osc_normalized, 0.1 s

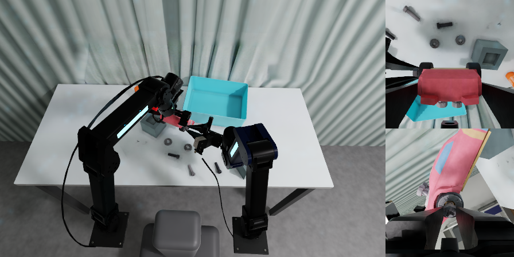R 365 -17 216, 39 92 0, -47 20 -86, 18. L 378 57 268, 27 -10 -96, 38 93 1, 93. Camera -142 -32 1003, 54 0 -84, 4 -100 2

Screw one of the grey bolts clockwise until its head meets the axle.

[-0.003, -0.002, -0.002, 0.127, 0.289, -0.002, 1.00, 0.000, 0.000, 0.000, 0.000, 0.000, 0.000, -0.09]
